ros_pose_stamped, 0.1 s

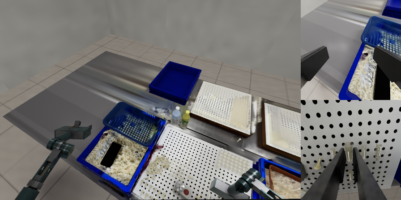R 262 -388 60, 4 -7 -100, -52 -85 4, 11. L 596 407 230, 74 1 -68, -2 -100 -3, 80. Base. Camera 106 0 982, 69 -1 -72, -1 -100 0
right_pose: {position: {x: 0.2617, y: -0.3885, z: 0.0595}, orientation: {x: 0.962, y: -0.270, z: 0.030, w: 0.029}}
right_gripper: {position: 0.0114}
left_pose: {position: {x: 0.5957, y: 0.4069, z: 0.2296}, orientation: {x: -0.916, y: 0.018, z: -0.401, w: 0.011}}
left_gripper: {position: 0.0800}
base: {forward: 0.0000, left: 0.0000, turn_left: 0.000}

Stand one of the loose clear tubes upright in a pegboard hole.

right_pose: {position: {x: 0.2656, y: -0.3932, z: 0.0642}, orientation: {x: 0.954, y: -0.277, z: 0.101, w: 0.050}}
right_gripper: {position: 0.0071}
left_pose: {position: {x: 0.5956, y: 0.4069, z: 0.2296}, orientation: {x: -0.916, y: 0.018, z: -0.402, w: 0.010}}
base: {forward: -0.0001, left: 0.0000, turn_left: -0.001}
